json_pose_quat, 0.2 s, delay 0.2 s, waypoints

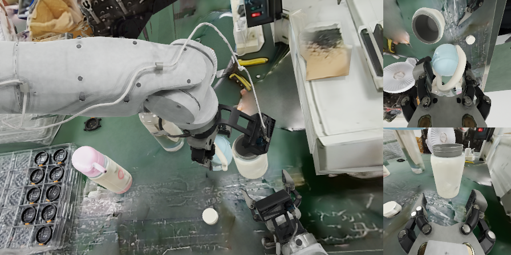R 366 -159 51, 87 50 -4, 50 -87 0, 100. L 383 -66 193, 1 1 -100, -98 19 -1, 66. Camera 147 -205 759, 43 29 -85, 14 -96 -26
{"right": {"position": [0.366, -0.159, 0.051], "rotation": [0.179, -0.697, -0.184, -0.670], "gripper": 0.100}, "left": {"position": [0.383, -0.066, 0.193], "rotation": [0.005, -0.638, 0.770, -0.001], "gripper": 0.066}}

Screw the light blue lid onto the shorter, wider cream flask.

{"right": {"position": [0.367, -0.160, 0.051], "rotation": [0.178, -0.698, -0.183, -0.669]}, "left": {"position": [0.390, -0.078, 0.191], "rotation": [0.004, -0.649, 0.761, -0.002], "gripper": 0.025}}
